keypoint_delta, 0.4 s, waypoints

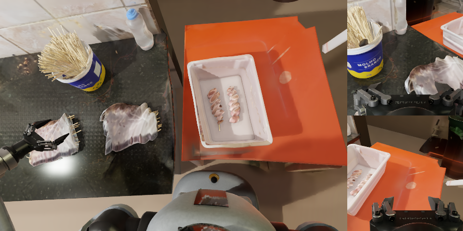R 449 740 141, -31 60 74, 91 -4 41, 67. L -571 756 186, 44 62 65, 83 -1 -56, 102. Camera 973, -17 95 26, 98 17 0

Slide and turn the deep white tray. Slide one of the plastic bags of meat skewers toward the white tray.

R400531530479532404422529462 L601532542484541420531532472
